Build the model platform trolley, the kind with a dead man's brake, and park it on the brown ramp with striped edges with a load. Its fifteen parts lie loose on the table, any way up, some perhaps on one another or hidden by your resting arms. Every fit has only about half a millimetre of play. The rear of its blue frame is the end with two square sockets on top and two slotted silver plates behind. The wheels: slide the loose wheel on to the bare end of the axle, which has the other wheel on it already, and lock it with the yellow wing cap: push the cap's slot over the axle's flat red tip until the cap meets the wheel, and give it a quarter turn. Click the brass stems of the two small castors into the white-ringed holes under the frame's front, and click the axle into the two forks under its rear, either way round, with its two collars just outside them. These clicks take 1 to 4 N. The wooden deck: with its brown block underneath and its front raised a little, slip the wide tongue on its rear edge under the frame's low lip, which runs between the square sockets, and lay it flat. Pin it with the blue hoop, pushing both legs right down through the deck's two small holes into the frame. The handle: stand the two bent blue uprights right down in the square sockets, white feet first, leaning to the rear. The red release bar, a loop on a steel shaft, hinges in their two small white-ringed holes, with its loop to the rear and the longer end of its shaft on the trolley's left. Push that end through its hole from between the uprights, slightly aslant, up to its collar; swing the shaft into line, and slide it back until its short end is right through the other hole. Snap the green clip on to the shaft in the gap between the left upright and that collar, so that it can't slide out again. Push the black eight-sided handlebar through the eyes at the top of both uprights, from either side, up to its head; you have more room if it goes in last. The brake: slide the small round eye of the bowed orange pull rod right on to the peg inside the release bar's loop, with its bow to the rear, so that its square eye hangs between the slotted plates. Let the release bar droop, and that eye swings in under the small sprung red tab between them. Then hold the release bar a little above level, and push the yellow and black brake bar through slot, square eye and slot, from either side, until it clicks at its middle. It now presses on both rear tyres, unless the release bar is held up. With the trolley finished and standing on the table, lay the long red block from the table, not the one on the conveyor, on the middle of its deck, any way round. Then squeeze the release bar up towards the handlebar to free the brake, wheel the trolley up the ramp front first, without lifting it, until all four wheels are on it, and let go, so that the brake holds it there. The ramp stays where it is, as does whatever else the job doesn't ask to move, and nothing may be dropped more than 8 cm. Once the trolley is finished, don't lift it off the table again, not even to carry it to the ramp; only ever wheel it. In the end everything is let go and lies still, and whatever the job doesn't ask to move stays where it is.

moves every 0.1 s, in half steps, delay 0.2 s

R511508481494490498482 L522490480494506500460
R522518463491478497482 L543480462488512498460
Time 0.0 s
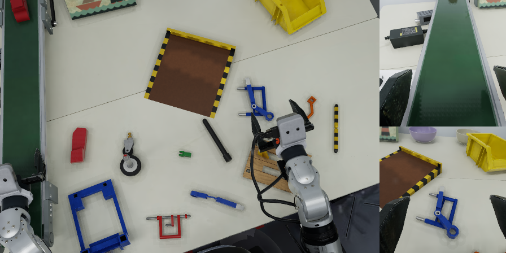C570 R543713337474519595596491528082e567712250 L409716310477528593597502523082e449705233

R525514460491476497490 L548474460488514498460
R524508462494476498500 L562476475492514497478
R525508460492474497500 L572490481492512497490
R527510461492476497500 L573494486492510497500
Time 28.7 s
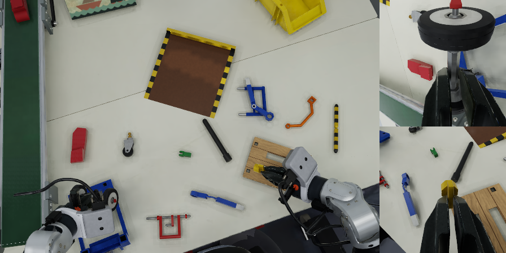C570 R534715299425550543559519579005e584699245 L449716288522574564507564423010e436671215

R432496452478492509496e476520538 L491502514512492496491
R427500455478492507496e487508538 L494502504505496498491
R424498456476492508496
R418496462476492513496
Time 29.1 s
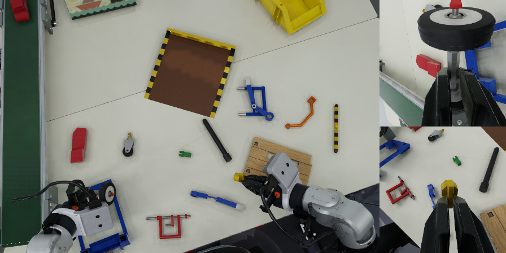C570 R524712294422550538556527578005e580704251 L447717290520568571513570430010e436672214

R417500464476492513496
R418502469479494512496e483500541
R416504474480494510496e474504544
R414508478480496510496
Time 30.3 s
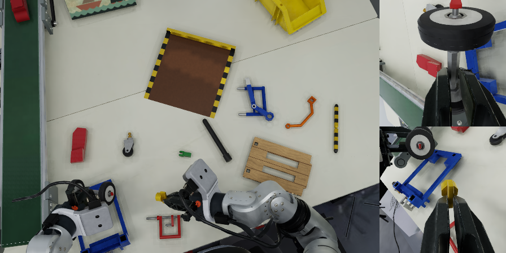C570 R485714284414547520546554571005e560709268 L447717290520567571513570430010e436672214

R463504495
R468504495497496503496
R472500494
R474500495
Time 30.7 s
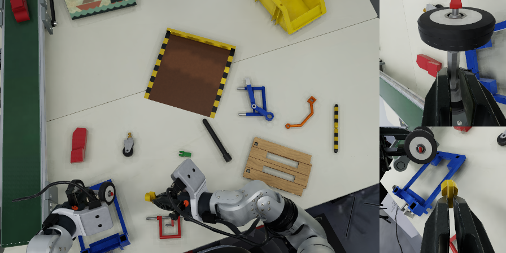C570 R480715285414547519546555570005e555710268 L447717290520567571513570430010e436672214

R474498495
R475498493499496504496
R477498494
R481496493
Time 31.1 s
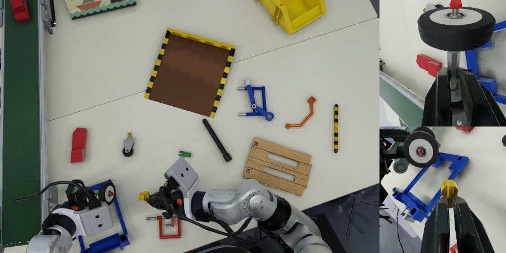C570 R477716285414547518545556569005e553710269 L447717290520567571513570430010e436672214

R486494493
R488492492
R490492492
R490492492
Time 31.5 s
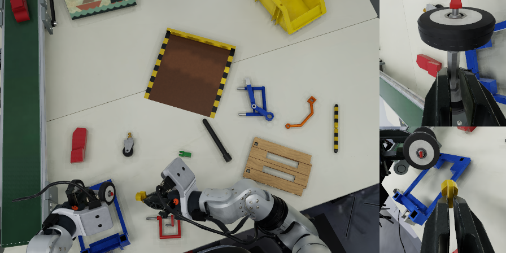C570 R476716285413547518545557569005e552710269 L447717290520567571513570430010e436672214

R494496494
R497498497
hold
hold
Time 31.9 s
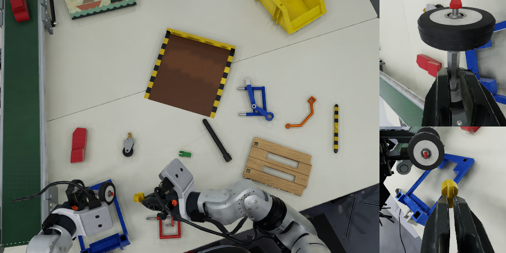C570 R475716284413546517544557570005e550710270 L447717290520567571513570430010e436672214

hold
R478472503
R457444506
R461460503
R479494505495502496496
R489512507497504497496
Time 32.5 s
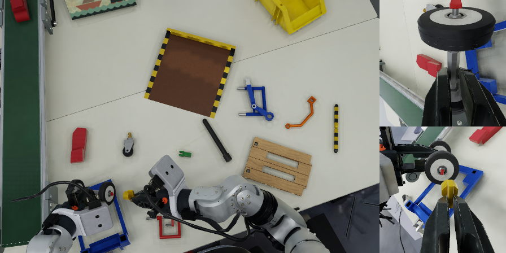C570 R468708284412544516541557571005e546708273 L447717290520567571513570430010e436672214

R485508505
R485508505e482504491
R490506505e486504493
R497504503
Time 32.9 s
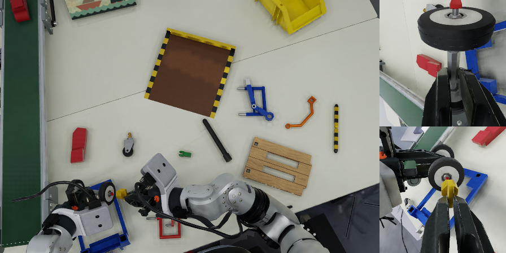C570 R466710285413546517543557570005e542708273 L447717290520567571513570430010e436672214

R504506506
R503502503
R503502503
R504504501
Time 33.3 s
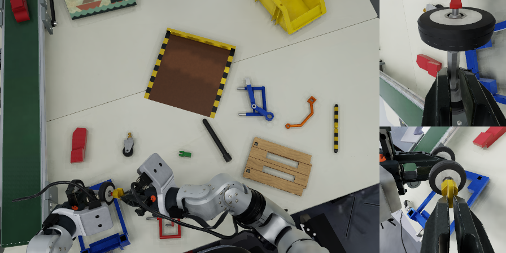C570 R465710285413545517543557570005e541708273 L447717290520567571513570430010e436672214

hold
hold
hold
hold
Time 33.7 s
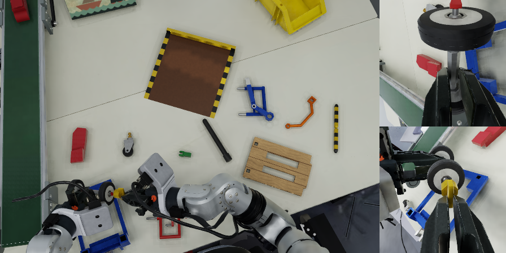C570 R465710285413546517544557570005e541708272 L447717290520567571513570430010e436672214

R496502499497500501496
R492504497
R494504498
R496502499
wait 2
